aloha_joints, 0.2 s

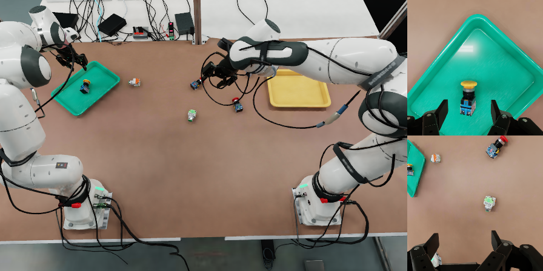R joints 21 1 22 -125 44 143 10, 410 -46 293, 0 57 -82, 1 -82 -57, 80. L joints 1 30 11 -99 -7 129 13, 650 655 131, -1 -1 -100, 2 -100 1, 66. Camera -245 -17 1117, 44 0 -90, -1 -100 -1
[0.017, 0.530, 0.186, -1.724, -0.119, 2.244, 0.234, 0.74, 0.365, 0.017, 0.381, -2.184, 0.774, 2.489, 0.179, 0.90]

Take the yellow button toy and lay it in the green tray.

[0.013, 0.528, 0.190, -1.730, -0.119, 2.257, 0.234, 0.74, 0.365, 0.017, 0.381, -2.184, 0.774, 2.489, 0.179, 0.90]
